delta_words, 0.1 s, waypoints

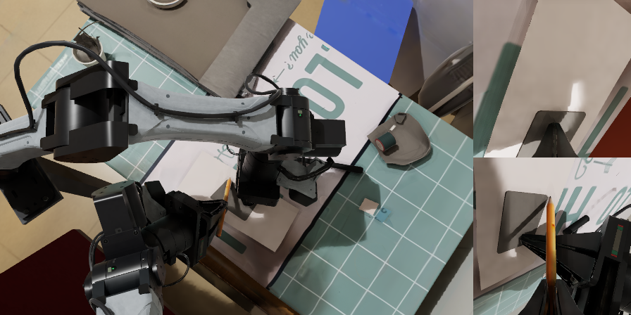R -28 743 37, 63 65 42, 11 -61 79, 7. L 22 806 55, -17 86 -47, -7 -49 -87, 0. Camera 822, 0 99 16, 100 0 0

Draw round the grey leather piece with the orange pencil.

R right 11 down 2 near 9 tipnear 4 cw 1 tipright 1 close 7 L left 1 down 12 away 4 tipaway 2
